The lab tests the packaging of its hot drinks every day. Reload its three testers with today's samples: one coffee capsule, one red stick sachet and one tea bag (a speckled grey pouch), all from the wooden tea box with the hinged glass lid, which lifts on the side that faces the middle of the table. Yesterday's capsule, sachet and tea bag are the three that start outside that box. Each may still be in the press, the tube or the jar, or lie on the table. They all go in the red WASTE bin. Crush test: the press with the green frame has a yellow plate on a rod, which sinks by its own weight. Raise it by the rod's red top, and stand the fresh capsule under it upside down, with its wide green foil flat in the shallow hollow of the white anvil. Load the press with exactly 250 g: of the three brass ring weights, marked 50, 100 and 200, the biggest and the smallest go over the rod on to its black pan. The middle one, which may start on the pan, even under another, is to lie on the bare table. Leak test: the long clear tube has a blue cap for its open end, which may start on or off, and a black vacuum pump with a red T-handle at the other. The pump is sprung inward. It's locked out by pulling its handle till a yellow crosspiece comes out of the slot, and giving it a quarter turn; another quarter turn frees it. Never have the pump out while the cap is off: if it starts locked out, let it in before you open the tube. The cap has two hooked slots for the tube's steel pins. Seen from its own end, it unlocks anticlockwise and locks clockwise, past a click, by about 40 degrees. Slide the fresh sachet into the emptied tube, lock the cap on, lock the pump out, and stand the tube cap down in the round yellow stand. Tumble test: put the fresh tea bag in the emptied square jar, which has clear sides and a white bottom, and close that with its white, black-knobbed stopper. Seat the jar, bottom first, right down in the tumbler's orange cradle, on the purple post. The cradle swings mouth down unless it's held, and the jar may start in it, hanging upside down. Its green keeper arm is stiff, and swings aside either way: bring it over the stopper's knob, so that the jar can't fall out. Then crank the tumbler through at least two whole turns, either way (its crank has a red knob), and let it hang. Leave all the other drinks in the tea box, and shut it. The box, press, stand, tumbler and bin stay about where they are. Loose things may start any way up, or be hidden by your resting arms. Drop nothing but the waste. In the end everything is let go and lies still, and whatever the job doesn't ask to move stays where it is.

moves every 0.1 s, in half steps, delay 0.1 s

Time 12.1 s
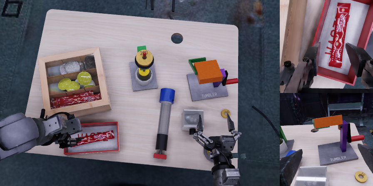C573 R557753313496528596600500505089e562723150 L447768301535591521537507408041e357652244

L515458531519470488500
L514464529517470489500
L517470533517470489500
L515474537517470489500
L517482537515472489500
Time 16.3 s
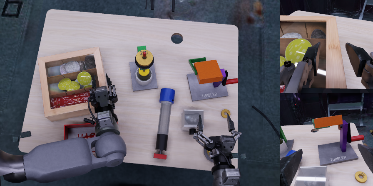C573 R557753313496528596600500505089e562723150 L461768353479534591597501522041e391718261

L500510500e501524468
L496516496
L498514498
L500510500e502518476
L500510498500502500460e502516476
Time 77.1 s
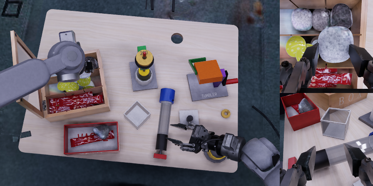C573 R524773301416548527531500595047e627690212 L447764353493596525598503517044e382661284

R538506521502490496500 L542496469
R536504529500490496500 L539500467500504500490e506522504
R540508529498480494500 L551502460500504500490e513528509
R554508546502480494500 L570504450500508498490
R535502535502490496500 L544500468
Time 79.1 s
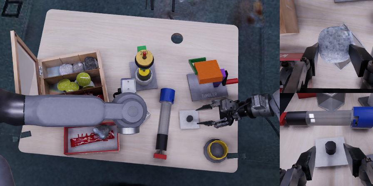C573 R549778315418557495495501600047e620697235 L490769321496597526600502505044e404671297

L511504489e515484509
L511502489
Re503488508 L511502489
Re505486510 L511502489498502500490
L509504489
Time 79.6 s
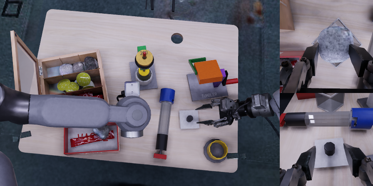C573 R549778315417556495495501600047e620696235 L492770319497596526600502504044e407670298

L509504489
L507502491e512490505
L504502496e508488505
hold
hold
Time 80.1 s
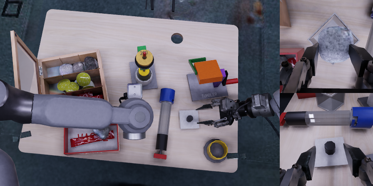C573 R549778315418557495495501600047e620695236 L494771318497597525600502504044e408669299

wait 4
L500516500
L500530500
L498530498
L498524500
L500520502
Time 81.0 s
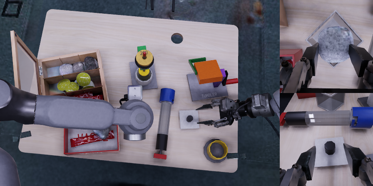C573 R549778315418557495495501600047e620695236 L494775318497597525600502504044e409671299

L498520500
L500512498
L500510498
L500512500
L498514500
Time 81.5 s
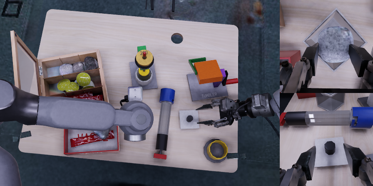C573 R549778315418557495495501600047e620695236 L494779318497597525600502504044e410673299

L498514500
L500512498
L500508498502500500514
L500504498500500500514
L500502496500502500511
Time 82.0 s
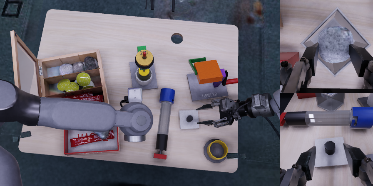C573 R549778315418557495495501600047e620695236 L494781318497596526600502504048e410674299

hold
hold
hold
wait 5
R490518501
R484530501
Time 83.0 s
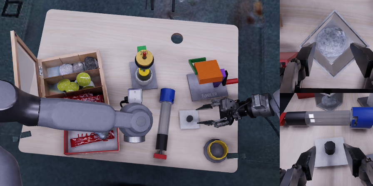C573 R549778316418557496495501600047e620695236 L494781318497596526600502503055e410674299

R482528495
R486524495
R486522497
R486522497
R488516497
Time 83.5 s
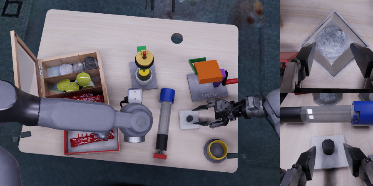C573 R546784316418557496495500600047e618698238 L494781318497596526600502503055e410674299

R492514497
R490514497
R490516495e495500512
R488516495e495500512
R492514497
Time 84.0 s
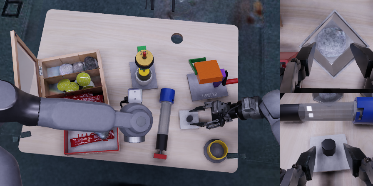C573 R544787316418557496495501600047e617699239 L494781318497596526600502503055e410674299

R494506500498498500460
R496502500498498500460
R496500500500500500464
R496500498500500500480
R498500496500500500480
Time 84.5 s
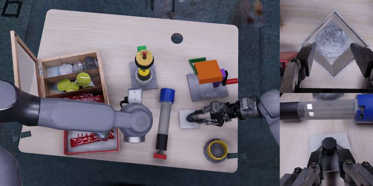C573 R543788316418557495495501600022e617699240 L494781318497596526600502503055e410674299

R498502496500500500480
hold
hold
hold
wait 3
R500480500 L500480500
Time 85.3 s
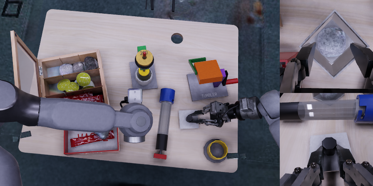C573 R543788315418557495495501600022e617699239 L494781318497596526600502503056e410674299

R500460500 L500460500
R494450500500506500490 L493448507504502498500
R486450499500510500490 L483448507508504497500
R471460490500516502490 L460456505514508497500
R463470485502524502490 L446462502520512494500
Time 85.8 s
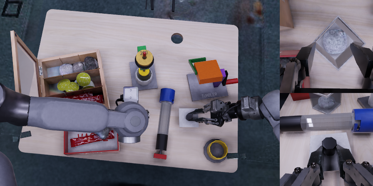C573 R541780316418557500501501600022e621695235 L490772318498596529600502501056e404669297

R464476477500522500490 L440470497518512495500
R464476473498520500490 L443470493518514495500
R460474479500522502490 L442468497520514494500
R460476477500522502490 L439470495518514495500
R452478474498528500490 L445474494516512495500
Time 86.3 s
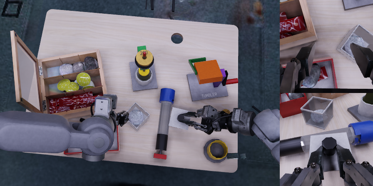C573 R532774313420557519524501597022e627689224 L475764319507589546599498489056e385663286

R442476473498534500490 L452476496514510495500
R431482463500532502490 L476486496508504497500
R435490463500530502490 L494494498e487508485
R453496468498518502490 L504496504e496508494
R462500473498514502490 L502498504
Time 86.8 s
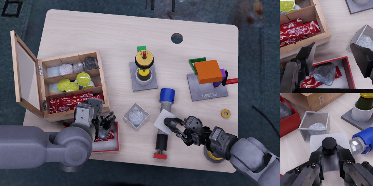C573 R520770308429557542551500586022e628686216 L467761318512585552599496483056e373661275

R469502486498518502490 L500496504
R462502479498514502490 L500496504
R468500482498510502490e491526491 L500496504
R475500486498508502490e491524491 L500496506
R486498495 L500496506
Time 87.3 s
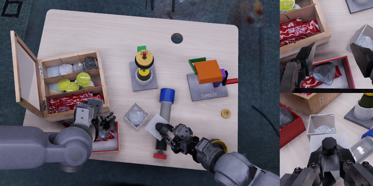C573 R513771305435557551562501578022e627690215 L467761318512585552599496484056e373661274

R488500495500504500490 L500498504
R490500497500506500490 L500498504
R483498493500504502490 L500498504
R483500491500506502490 L500498504
R485502493500506500490 L500498504
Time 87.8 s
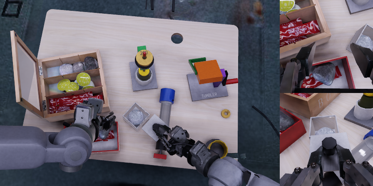C573 R511771304438557555566500575022e626693214 L467761318512585552599496483056e373661274

R487502491 L500498504
R492498497
hold
hold
hold
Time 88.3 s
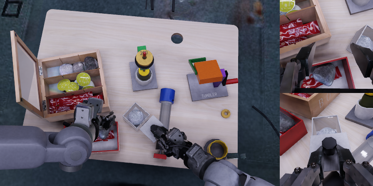C573 R509771303439557556568500574022e625696215 L467761318512585552599496484056e373661274

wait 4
R487500511496500500490
R472498524492500501490
R459492539490498501490
R455492544490498501490
R456490548490498501490
R459492543490498499490
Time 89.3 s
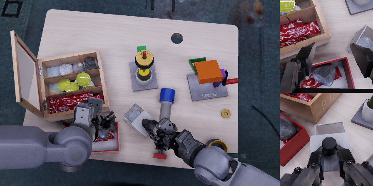C573 R501771308439562549567507574022e620703222 L467761318512585552599496484056e373661274

R473490534
R480496526498500500490
R484506519494500500490e489496541
R489502515e499484538
R499508512
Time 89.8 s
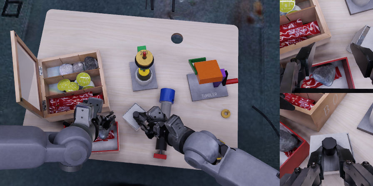C573 R494771314438565545566512574022e615708231 L467761318512585552599496484056e373661274

R502518506
R502514502
R500508506e503484518
R499506510e504482524
R507506509506502498490
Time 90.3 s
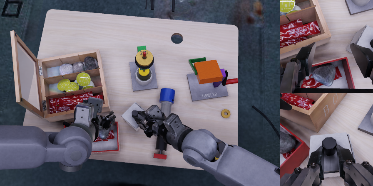C573 R493773316438565544566512574022e615706235 L467761318512585552599496484056e373661274

R506506505512502499490
R502508496514500501490
R503512492514500501490
R503512492510500501490e505496494
R503512492508500499490e504496496
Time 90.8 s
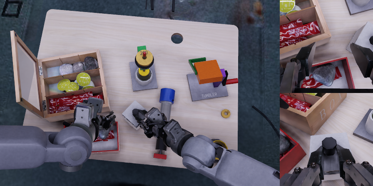C573 R494774317438559552566504575022e615705234 L467761318512585552599496484056e373661274

R504508496
R504510496
R504506498500500500521
R504506498500500500521
R504504498500500500519
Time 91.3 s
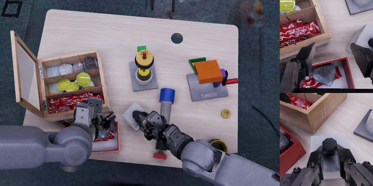C573 R494775316438557554566501575029e616705234 L467761318512585552599496484056e373661274

R504504500498500500508
R504504500
R504504502
R504504502
R504502502
R504502502
R504502502
R504502502
R504502502
R504502502
R504502502
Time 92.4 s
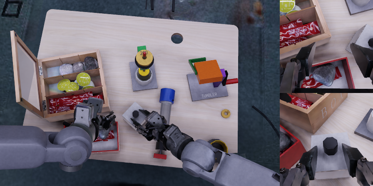C573 R494775316438557553566502575042e616705234 L467761318512585552599496484056e373661274

hold
hold
hold
hold
R507480493 L510502497502508500532
R515460485 L520506494504514498532
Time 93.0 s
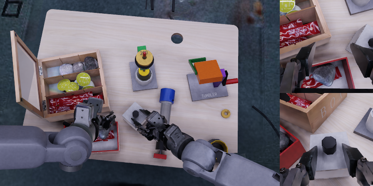C573 R494775316438558553566502575042e617704233 L467760319513584552598496482060e373661274

R527452488504498498500 L529514488508522497523
R536460493504496494500 L535518483510528499507
R554478504505490488500 L534520477508528499500
R565490513507486485500 L534516479508524499500
R566500517507490485500 L525516484506520500500
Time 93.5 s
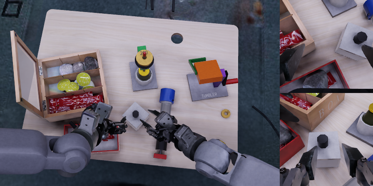C573 R504767314439560551562496579042e623695229 L476762317526579556592497462087e373663275

R566502517507490483500 L525516486504520500500e498518496
R567500515507488483500 L523516488506518500500e498518496
R576500520507488483500 L525514488506518498500
R576502520507488483500 L525514486506520500500
R576502522507488481500 L523514490506520500500
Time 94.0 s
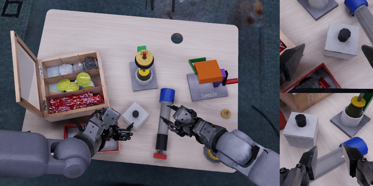C573 R521767318442566548551484585042e628684225 L484765315538574555584498445087e374666275

R574500520507488481500 L523514488506518500500
R574498520509488483500 L515512491506512502500
R574500518509486483500 L513510491502510500500
R574502518507486483500 L511508493502510500500e498510498
R574500520507488483500e505490484 L504506498e498510496
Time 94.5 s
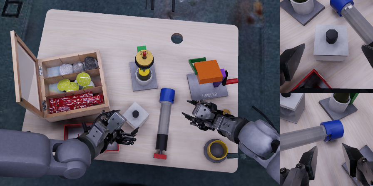C573 R539767322447572545536471589042e630677222 L489767313546571554575501434087e375667277

R576500522507488481500e505492484 L500506496
R572502520507488483500
R570502524507488483500
R571500528507488483500
R569498533507488483500
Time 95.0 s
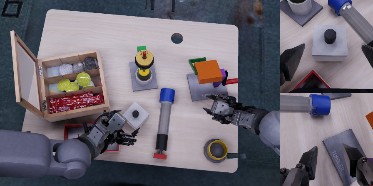C573 R557768327453577543519462590042e631675219 L490767313546571553574501433087e375668276

R569500537507488483500
R565500541507486483500
R560500543507486483500
R552500542507488485500
R543500537507490487500
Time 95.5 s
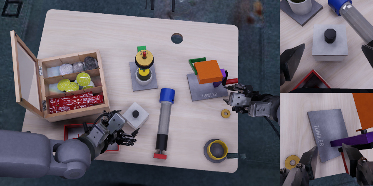C573 R574768336460582542501455589042e631674222 L489767312546571553574502433087e375668276

R535500531505492490500
R526500524503492492500
R520500518502494494500
R509502511
R507502509502496498500
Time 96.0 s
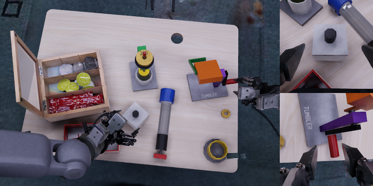C573 R583767342464584542492453588042e630675225 L489767312546571553574502433087e375668276

R507502507502496496500
R509502507
R505502508502496498500
R507502507
R507502507502496496500
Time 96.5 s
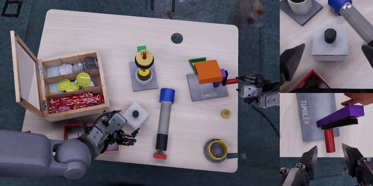C573 R585767344465584542489452587042e630676226 L489767312546571553574502433087e375668276

R505502508e496512504
R498502504e496512502
R496504500
R496504498
R496504498
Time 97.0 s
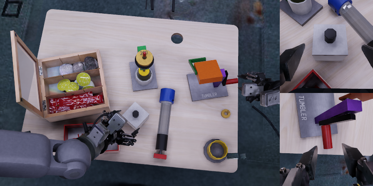C573 R587767346467584543487451586042e629677227 L489767312546571553574502433087e375668276

R496504498
R496504498
R496502498
R496502498
R496502498
R496502498
R496502500
R496500500
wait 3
R494514504
R491526509
R493524507
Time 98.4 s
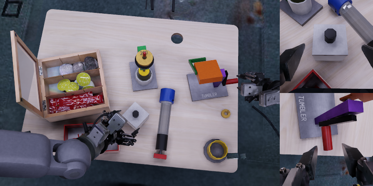C573 R586769346466584543487451586042e629678228 L489767312546571553574502433087e375668276

R495520506
R495518508
R493520507
R496514504
R498512504
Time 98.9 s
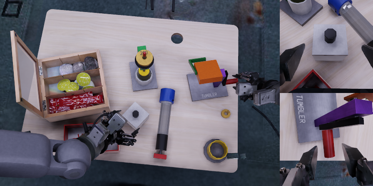C573 R584773348466584542487451586042e627680231 L489767312546571553574502433087e375668276

R498514506
R496516504
R496516504
R498510502500500500460
R500506500500500500460
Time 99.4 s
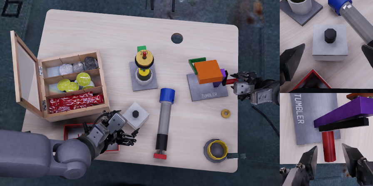C573 R583776350466584542487451586037e627682232 L489767312546571553574502433087e375668276

R502502500500500500469
R502502500498500500483
R502502500498500500483
R502502500500500500483
hold
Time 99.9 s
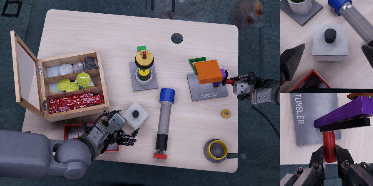C573 R583776350466584542487451586019e626682233 L489767312546571553574502433087e375668276

hold
hold
hold
R503498490
R506496479
R508484469
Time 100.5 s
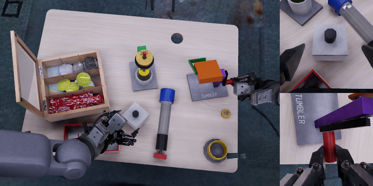C573 R583776349466584542486451586019e627681231 L489767312546571553574502433087e375668276

R507474465
R508462469
R506456475
R505452488
R504448496
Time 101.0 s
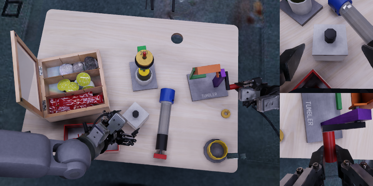C573 R584768342466584542486451586019e630676225 L489767312546571553574502433087e375668276

R501448508
R499448518
R498452530
R497454538
R495466541
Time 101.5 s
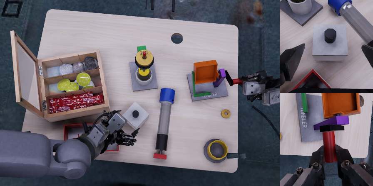C573 R584757344466585541486452587019e630674225 L489767312546571553574502433087e375668276

R495478539
R498490528
R500494520
R499496516
R499498516e493514515
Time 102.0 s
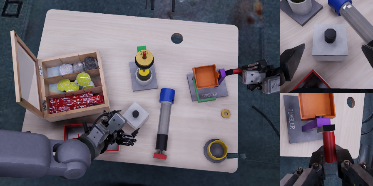C573 R582752351465584542486451586019e629676230 L489767312546571553574502433087e375668276

R499500516
R499500516
R501502512
R500502506
hold
